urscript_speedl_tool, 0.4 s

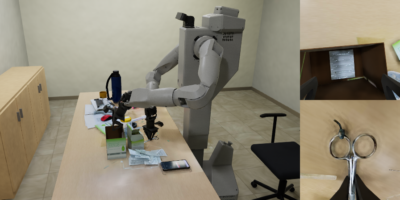R 3 892 1656, 0 100 0, 62 0 -78, 9. L -226 714 1508, -47 88 13, -10 -20 97, 88. Camera 904, 0 34 94, 100 0 0

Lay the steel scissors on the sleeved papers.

speedl(in_tool([0.005, -0.004, -0.019, 0.00, 0.00, 0.00]), a=5) # right
rq_move(244) # right
speedl(in_tool([0.000, 0.000, 0.000, 0.00, 0.00, 0.00]), a=5) # left
rq_move(0) # left
